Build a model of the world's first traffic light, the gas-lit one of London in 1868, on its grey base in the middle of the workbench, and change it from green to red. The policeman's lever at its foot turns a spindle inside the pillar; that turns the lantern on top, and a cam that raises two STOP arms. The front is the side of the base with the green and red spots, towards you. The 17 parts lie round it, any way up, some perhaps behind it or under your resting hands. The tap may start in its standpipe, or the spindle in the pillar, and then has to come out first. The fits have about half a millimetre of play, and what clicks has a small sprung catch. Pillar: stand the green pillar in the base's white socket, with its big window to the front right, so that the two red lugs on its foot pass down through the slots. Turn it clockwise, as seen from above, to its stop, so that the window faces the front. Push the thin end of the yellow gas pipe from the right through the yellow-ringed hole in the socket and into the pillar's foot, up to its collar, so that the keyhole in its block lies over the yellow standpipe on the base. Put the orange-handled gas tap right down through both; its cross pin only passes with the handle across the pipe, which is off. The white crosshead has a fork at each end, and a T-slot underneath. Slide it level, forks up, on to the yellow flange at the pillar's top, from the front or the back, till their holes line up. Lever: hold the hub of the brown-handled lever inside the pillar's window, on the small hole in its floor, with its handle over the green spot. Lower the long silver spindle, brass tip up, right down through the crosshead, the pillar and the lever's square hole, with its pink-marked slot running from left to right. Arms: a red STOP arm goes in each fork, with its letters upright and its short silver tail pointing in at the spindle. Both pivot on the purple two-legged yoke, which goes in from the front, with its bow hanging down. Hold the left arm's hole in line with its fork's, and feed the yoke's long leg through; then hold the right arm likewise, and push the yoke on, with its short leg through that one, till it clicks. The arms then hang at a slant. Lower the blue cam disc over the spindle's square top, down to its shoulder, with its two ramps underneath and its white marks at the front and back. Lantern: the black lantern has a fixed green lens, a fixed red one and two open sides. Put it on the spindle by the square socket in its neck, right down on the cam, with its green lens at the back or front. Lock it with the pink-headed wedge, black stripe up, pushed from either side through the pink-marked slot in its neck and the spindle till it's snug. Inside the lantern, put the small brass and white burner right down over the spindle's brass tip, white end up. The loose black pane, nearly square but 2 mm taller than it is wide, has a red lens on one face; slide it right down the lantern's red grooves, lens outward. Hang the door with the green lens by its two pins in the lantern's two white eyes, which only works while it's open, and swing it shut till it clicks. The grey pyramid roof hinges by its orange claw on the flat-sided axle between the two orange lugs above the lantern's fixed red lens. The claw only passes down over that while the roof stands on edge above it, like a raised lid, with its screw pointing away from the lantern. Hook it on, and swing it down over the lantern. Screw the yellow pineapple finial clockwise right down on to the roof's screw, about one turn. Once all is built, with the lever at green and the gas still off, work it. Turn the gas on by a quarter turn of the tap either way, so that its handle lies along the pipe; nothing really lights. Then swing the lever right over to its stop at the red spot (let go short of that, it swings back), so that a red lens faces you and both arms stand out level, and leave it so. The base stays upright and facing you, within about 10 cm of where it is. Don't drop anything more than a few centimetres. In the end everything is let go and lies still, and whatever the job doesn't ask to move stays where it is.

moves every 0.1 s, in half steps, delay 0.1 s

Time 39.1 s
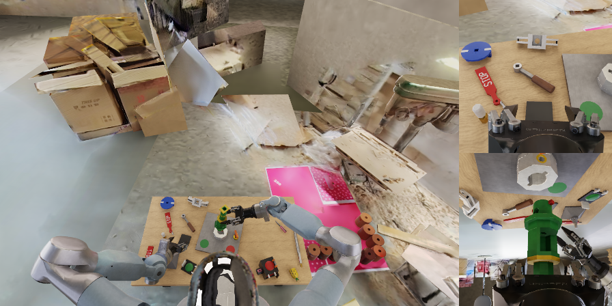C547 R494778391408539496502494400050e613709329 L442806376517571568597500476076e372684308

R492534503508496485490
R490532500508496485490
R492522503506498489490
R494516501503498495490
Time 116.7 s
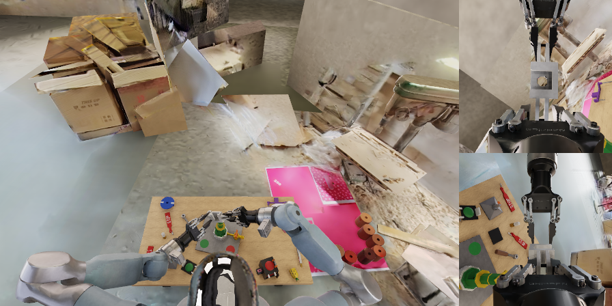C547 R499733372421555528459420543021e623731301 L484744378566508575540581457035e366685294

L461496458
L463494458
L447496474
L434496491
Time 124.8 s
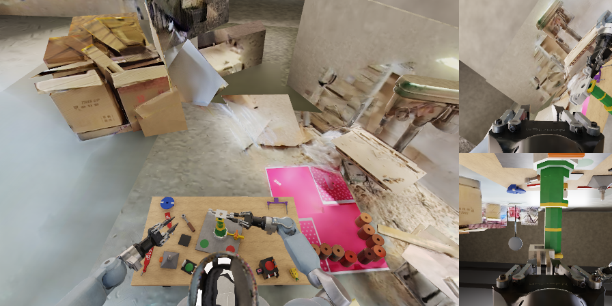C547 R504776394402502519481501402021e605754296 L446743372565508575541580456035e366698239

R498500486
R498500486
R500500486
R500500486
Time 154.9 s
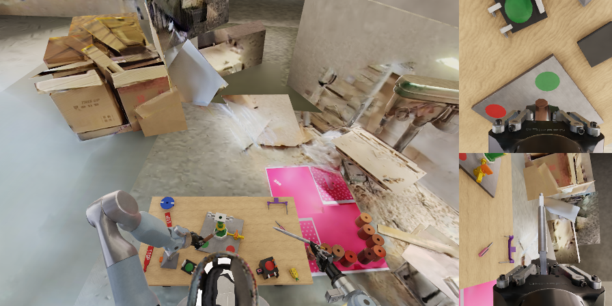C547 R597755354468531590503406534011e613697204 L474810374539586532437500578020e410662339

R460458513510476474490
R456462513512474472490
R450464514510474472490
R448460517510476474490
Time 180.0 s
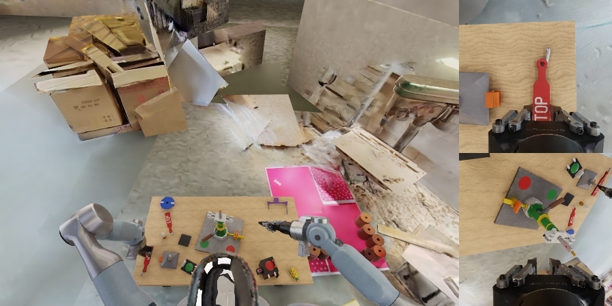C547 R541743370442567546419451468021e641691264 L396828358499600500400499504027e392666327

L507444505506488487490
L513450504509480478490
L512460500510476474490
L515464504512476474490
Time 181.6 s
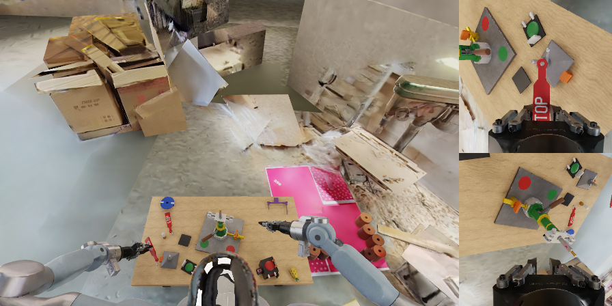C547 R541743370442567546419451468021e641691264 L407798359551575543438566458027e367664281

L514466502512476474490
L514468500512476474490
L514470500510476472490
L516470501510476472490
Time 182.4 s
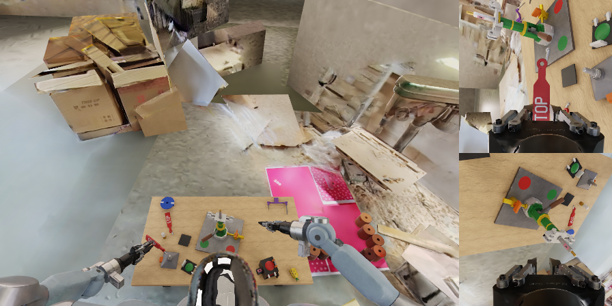C547 R541743370442567546419451468021e641691264 L414785362554545572485588455027e364668274

L550474532512476472490
L557474539512476474490
L541480528508488485490
L541484528506490487490
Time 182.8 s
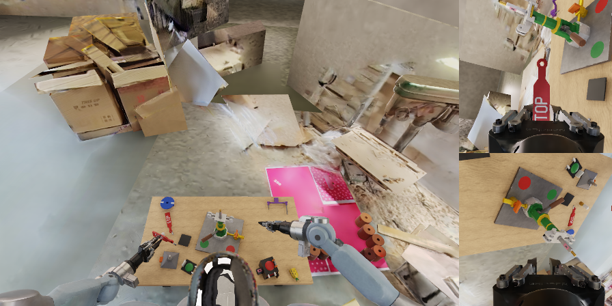C547 R541743370442567546419451468021e641691264 L423782367548531582508592461027e362680268

L548484543508484485490
L560482543509484480490
L557480547509486480490
L557482549509486482490
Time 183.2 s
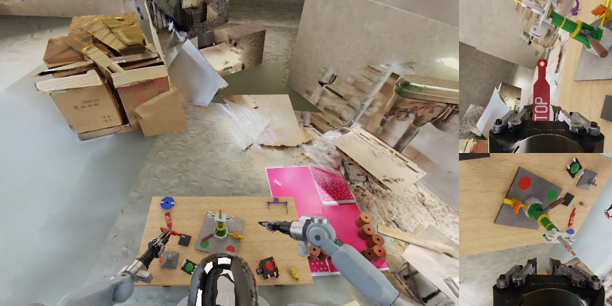C547 R541743370442567546419451468021e641691264 L433780375542522588522591466027e362696261

L557480549509484482490
L538484532506490489490
L538484532508492488490
L546486543508486487490
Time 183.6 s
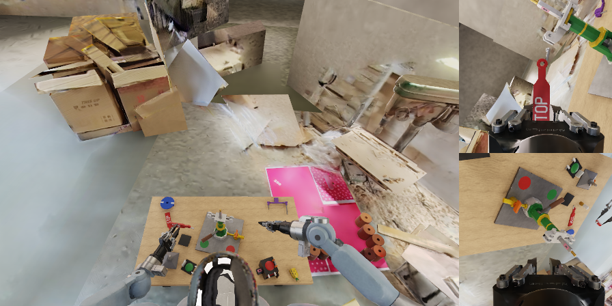C547 R541743370442567546419451468021e641691264 L442778382536514592535590473027e367717256

L556490545507484483490
L537488530506492489490
L533492529505492491490
L536492535504488489490
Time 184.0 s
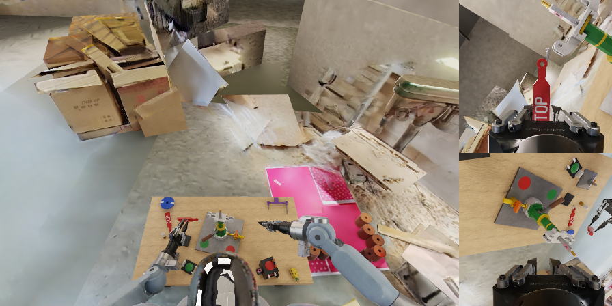C547 R541743370442567546419451468021e641691264 L451776390529507595545587480027e375735255

L544492531504490487490
L531494527505492491490
L524496522505492493490
L512496514504496497490
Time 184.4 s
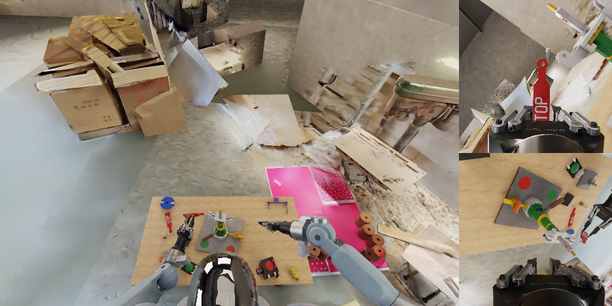C547 R541743370442567546419451468021e641691264 L459775395523503597553584485027e383746257

L513498508502498498490
L513498506
L517500503
L513500504502498500490
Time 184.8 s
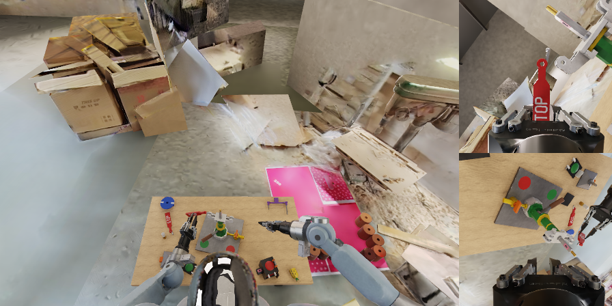C547 R541743370442567546419451468021e641691264 L462775397521502598555583487027e387751258

L513500504e518518499
L511500504
L509500505500498498490
L507500503
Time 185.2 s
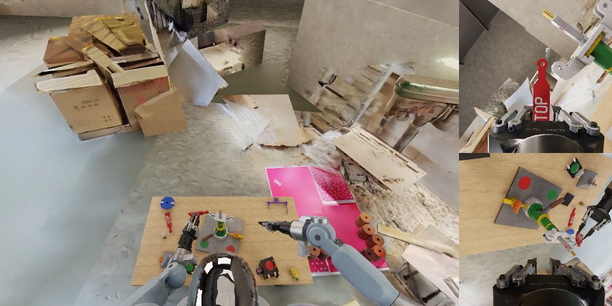C547 R541743370442567546419451468021e641691264 L464775397521501598555582488027e390753258

L505498503
hold
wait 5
L500500500502498500490
hold
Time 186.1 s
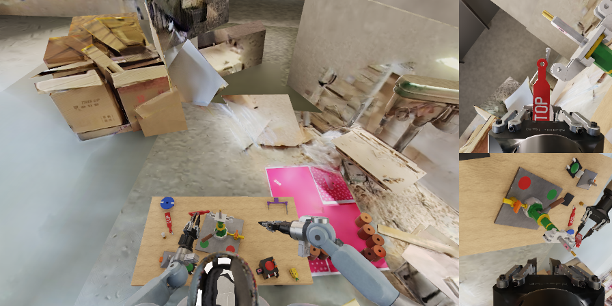C547 R541743370442567546419451468021e641691264 L465775398520501598556582488027e391754258

L500502500
L500502500500498502490
L500504500
L502504500
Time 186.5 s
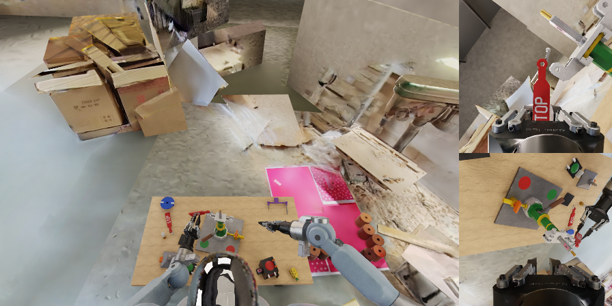C547 R541743370442567546419451468021e641691264 L465776398519501598555583489027e392755258

L502506500
L502504500
L502506500
L502508500
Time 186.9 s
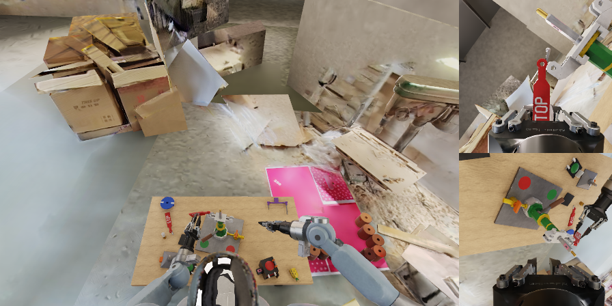C547 R541743370442567546419451468021e641691264 L466777398519501598555583489027e392756258

L504512497
L504510499
L504510499
L502508500
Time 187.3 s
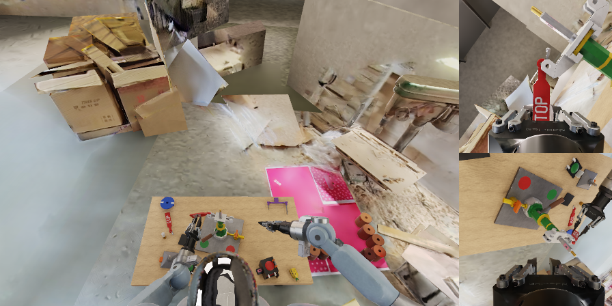C547 R541743370442567546419451468021e641691264 L466780397519501598555583489027e393756258

L504510499
L504508499
L502504500
hold
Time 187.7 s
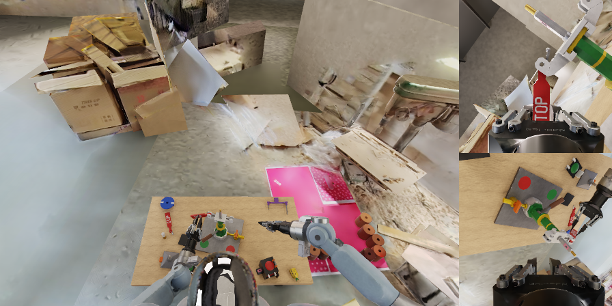C547 R541743370442567546419451468021e641691264 L467782397519501598555583489027e394757258

hold
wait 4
R511520518497502496527
R523540539497504492527
R530550548494504489519
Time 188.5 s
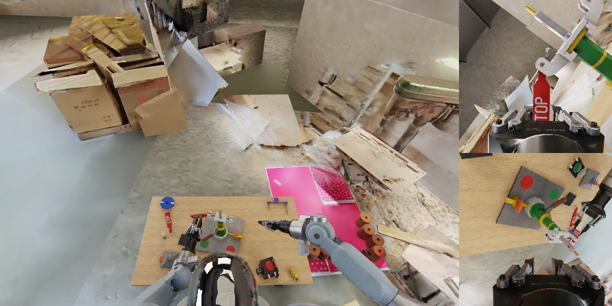C547 R542745373444568546417453469036e641690267 L467782397519500598555583489027e394757258

R530550548494504489506
R533548549494506491500
R532550545494506491500
R532550547494506489500
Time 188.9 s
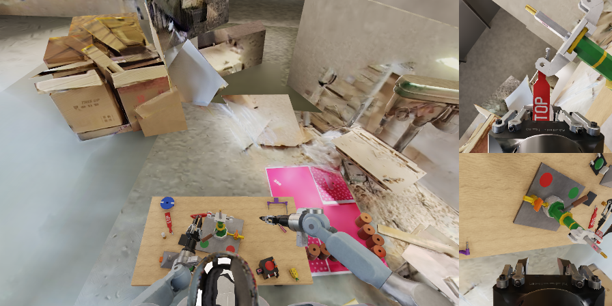C547 R548754383450574545413458473048e640683278 L467782397519500598555583489027e394757258

R530550548494506489500
R532548547496506488500
R532550547494506489500
R532550547494506491500
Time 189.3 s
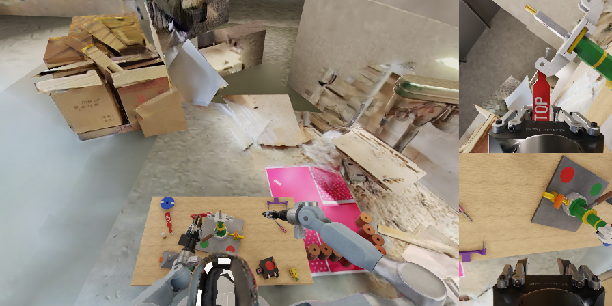C547 R554764392458579545409464477048e638678289 L467782397519500598555583489027e394757258

R532548547496506490500
R534552547494506489500e474472561
R532550547494504489500e468472564
R537546549496504488500
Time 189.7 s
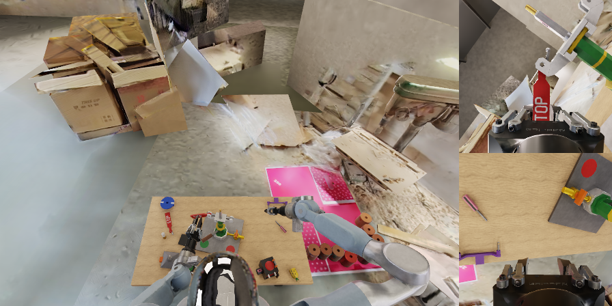C547 R559774402465583543406470482048e633674302 L467782397519500598555583489027e394757258

R535548549496506488500
R534552547494506489500
R534548547496506488500
R535548549496506490500
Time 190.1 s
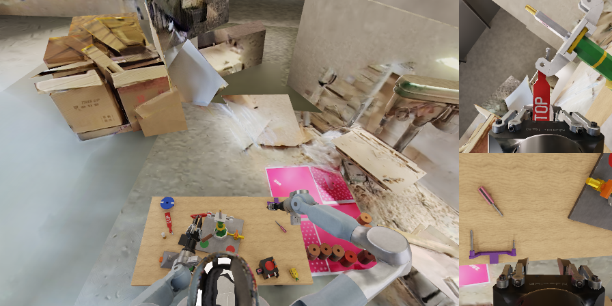C547 R565783412473587541404477485048e626672314 L467782397519500598555583489027e394757258

R533550549494506491500
R535550549494506489500e457504556
R534548547496506488500e454506554
R537548549496506488500
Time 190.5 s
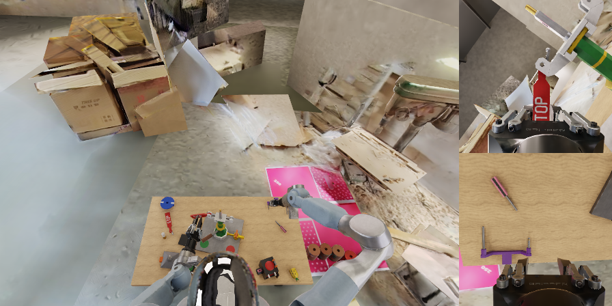C547 R570792422481590539402484489048e618674325 L467782397519500598555583489027e394757258

R536548547496506488500
R537548549496506488500
R534548547496506488500
R534544545496506490500
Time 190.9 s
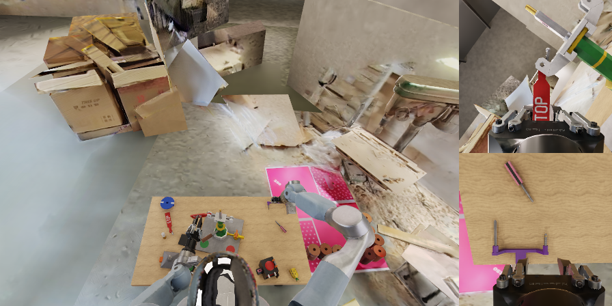C547 R576802432489592537401491493048e609678334 L467782397519500598555583489027e394757258

R523528529497504494500
R520522525499504494500e465510524
R516522524497504496500e462510527
R518522521497502494500
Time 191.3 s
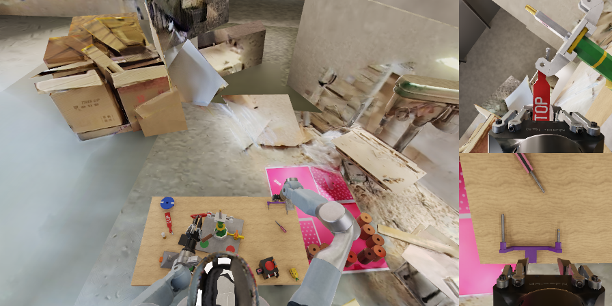C547 R580808438494593535400495495048e602683340 L467782397519500598555583489027e394757258

R523518518499502494500
R514516514
R512514510499502496500
R509512507
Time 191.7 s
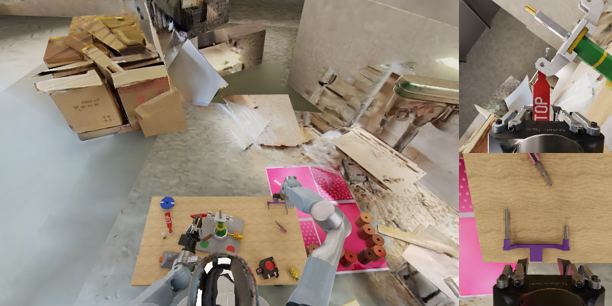C547 R582811442497594535400498496048e597686344 L467782397519500598555583489027e394757258

R507510507
R509510507498502498500e476502512
R507510507e474502514
R510506509
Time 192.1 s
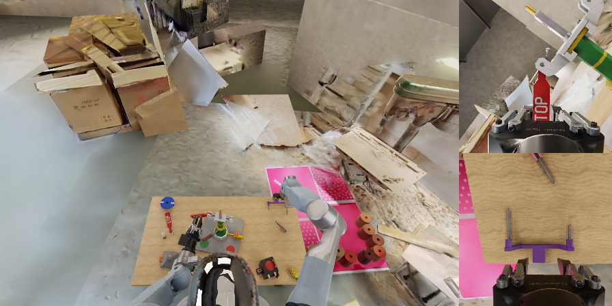C547 R583813443498594534400499497048e594687345 L467782397519500598555583489027e394757258

R509502505
R504504497
R502502498
R502502498
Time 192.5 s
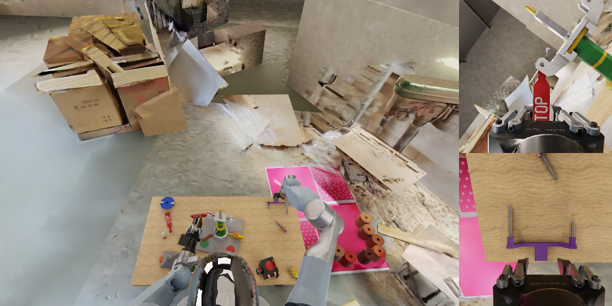C547 R584813444499594534400499498048e592688346 L467782397519500598555583489027e394757258

R502502498
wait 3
R499524506
R500542514
R502536510
R506526511
R502522514
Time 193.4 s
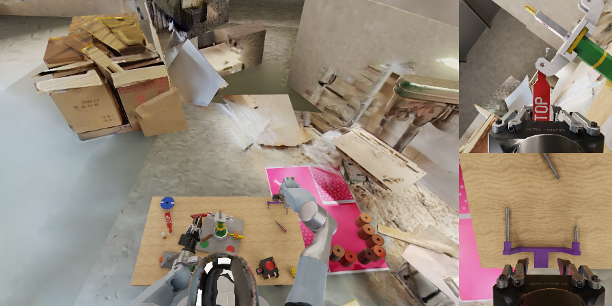C547 R584820446499594534400500497048e588694348 L467782397519500598555583489027e394757258

R499522508
R500516510e477514508
R502514510e477512508
R505512507
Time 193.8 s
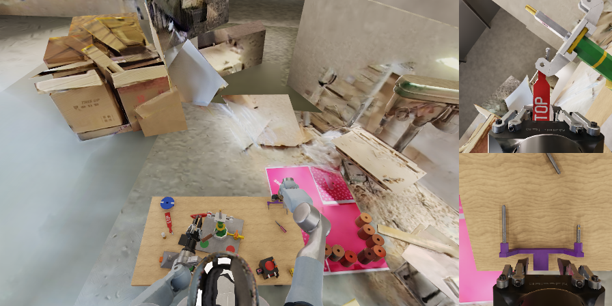C547 R584824447498594534400499498048e585699349 L467782397519500598555583489027e394757258

R507508503
R501506504
R499510504
R501512504
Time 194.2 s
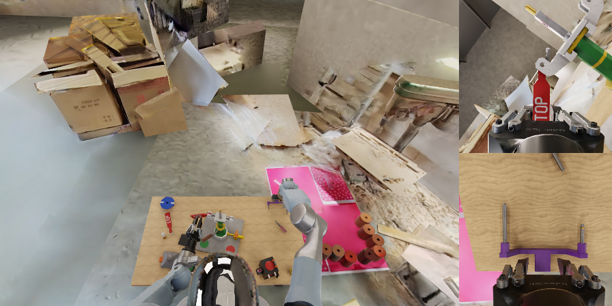C547 R584825448499594534400500498048e582701349 L467782397519500598555583489027e394757258

R501512504
R501506504502500500461
R500502502502500500461
R502500500500500498472e492494503
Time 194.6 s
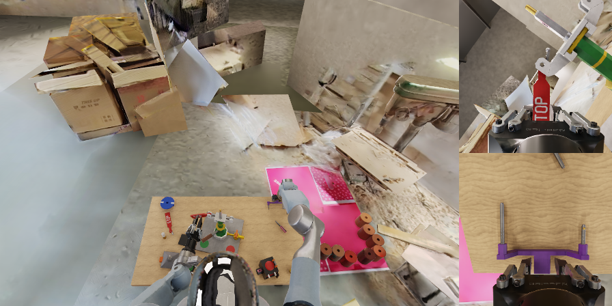C547 R584827449499594534400499497032e581704349 L467782397519500598555583489027e394757258

R502498500500500498484e492494503
R502498502500500498484
R502500500500500500484
hold
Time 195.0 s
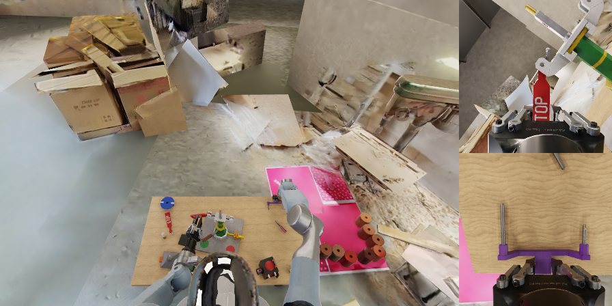C547 R584827449499594534400500498026e580703350 L467782397519500598555583489027e394757258

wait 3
R500474498
R499448496
R492444475502492502490
R481460448502484502490
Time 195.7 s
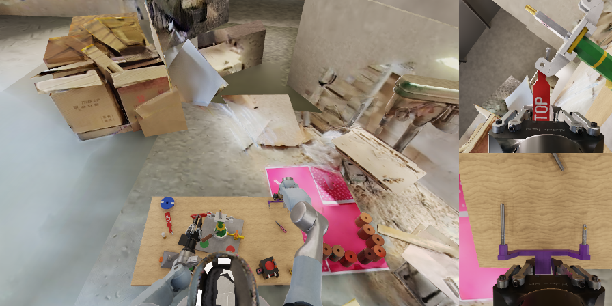C547 R584821448499594535400500496026e584696349 L467781397519500598555583489027e394757258

R478476427498482500490
R472476428498482502490
R474476429500482502490
R478478427500482500490
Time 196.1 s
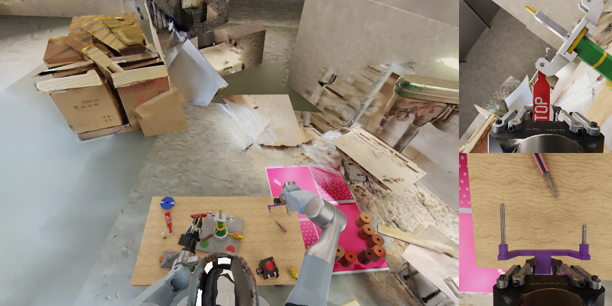C547 R581815436494593536401500484026e593681345 L467781397519500598555583489027e394757258

R481486448500488500490
R482484450500488502490
R482480442502484500490
R480476430500482500490
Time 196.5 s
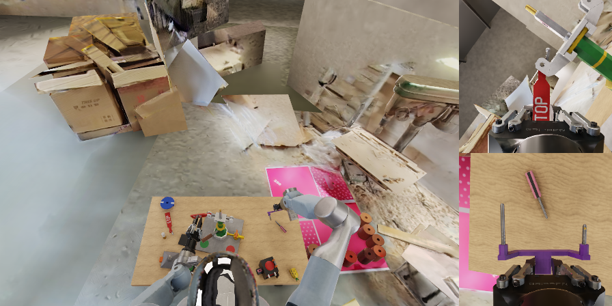C547 R578811425490593536404500473026e598672341 L467781397519500598555583489027e394757258

R482484450500488502490
R484484454500488502490
R482480442502484500490e516462475
R478476431502482502490
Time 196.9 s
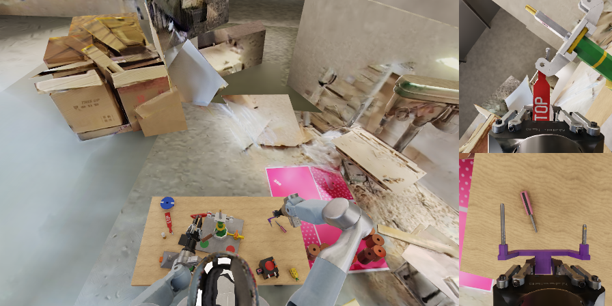C547 R575808414486592536407501463026e603665336 L467781397519500598555583489027e394757258

R484484450500488502490
R484484452500488500490
R481476444502482500490
R479476433500480502490
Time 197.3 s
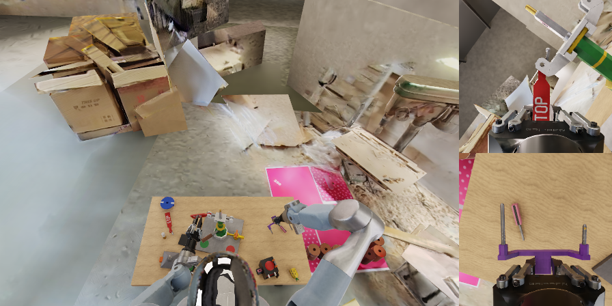C547 R572804403482592535412501453026e606659331 L467781397519500598555583489027e394757258

R484484454500488502490
R480482455500486500490
R477478445502480500490
R473476434502476502490
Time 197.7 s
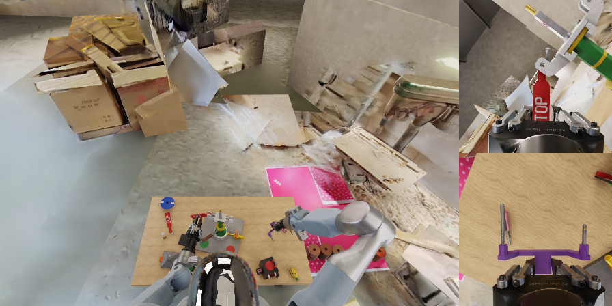C547 R568800392478592533418501442026e609654326 L467781397519500598555583489027e394757258

R483484456500486500490
R479484459500484500490
R473478450502476500490
R472478442502476502490
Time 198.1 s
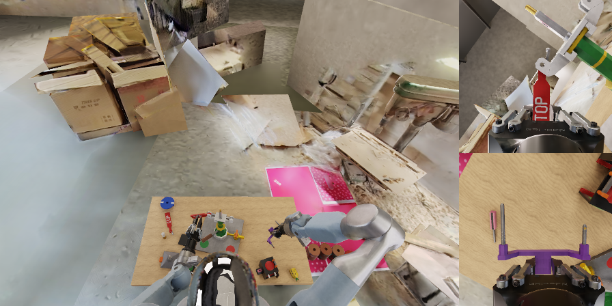C547 R564796382474592530428502431026e610649321 L467781397519500598555583489027e394757258

R470478444502474502490e510480472
R466476441502472500490
R470480454502478500490
R470480452502476500490
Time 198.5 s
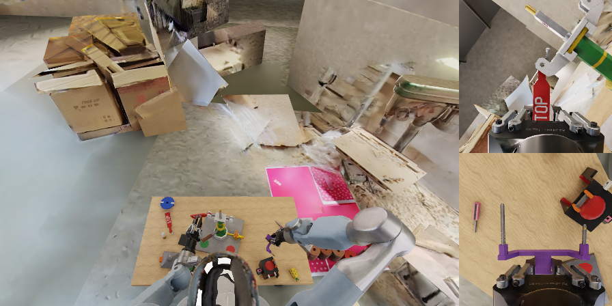C547 R558792370468591526442503418026e611644316 L467781397519500598555583489027e394757258

R467478447502470500490
R473482458500476500490
R471482460502476500490
R464478453504468497490
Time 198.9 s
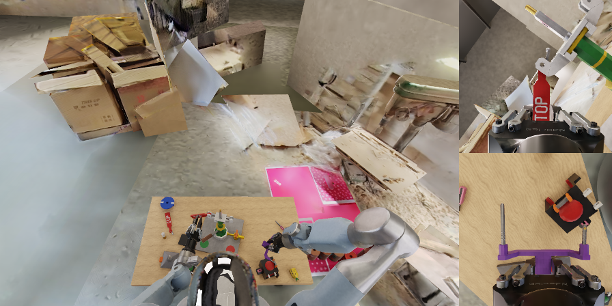C547 R552788361464591521459505409026e610640314 L467781397519500598555583489027e394757258

R472484464500478498490
R473484470502478500490
R464482465504468497490
R455480459503462495490
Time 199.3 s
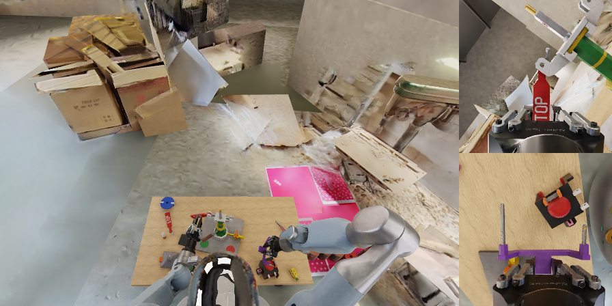C547 R546785353462591515477507403026e606636314 L467781397519500598555583489027e394757258

R450480466504460497490
R449482472504462497490
R452484478503462495490
R450484482503462495490
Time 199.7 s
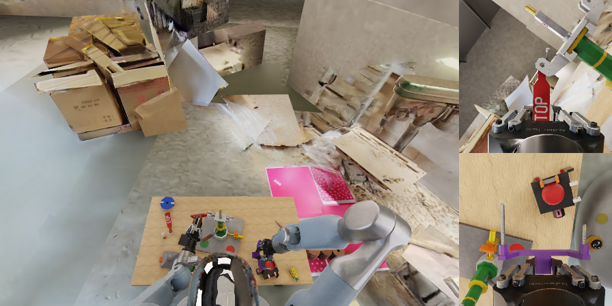C547 R537782346462592506505509401026e599632316 L467781397519500598555583489027e394757258

R451486486505462495490e463488518
R449488488505462493490
R450490490505462493490
R449492500505462493490
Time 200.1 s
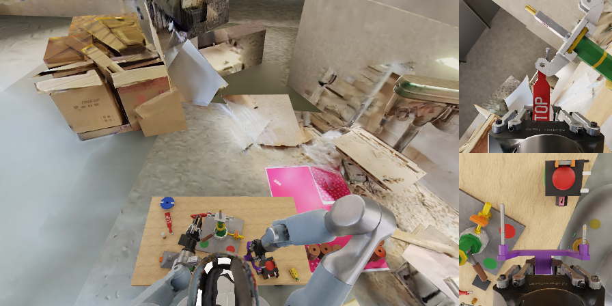C547 R528779342465594499533511406026e590629320 L467781397519500598555583489027e394757258

R450492504505464493490
R447492511507464493490
R447494513507462491490
R447496521509462490490e460512527
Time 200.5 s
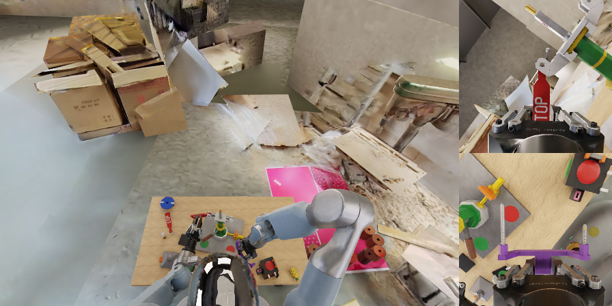C547 R518778342472596493558511419026e578627325 L467781397519500598555583489027e394757258

R443496526509464490490e472520529
R440498530509466490490
R441498536511464490490
R441500538511464490490e461526533
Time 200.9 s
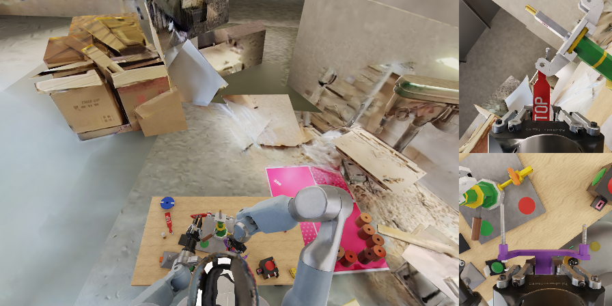C547 R508778347483598492578509438026e568630331 L467781397519500598555583489027e394757258

R441500538509466490490e474536537
R437500537509466492490
R440500538509466490490
R462498525505480495490e488532524
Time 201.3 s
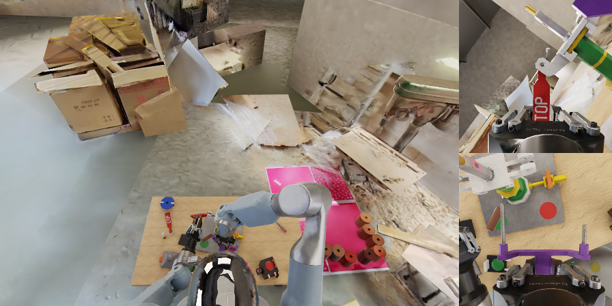C547 R498779354493600495592505461026e559634336 L467781397519500598555583489027e394757258

R466498526506486497490e511538529
R467500520503484495490
R461500521506482497490
R473498521506486497490e499532520
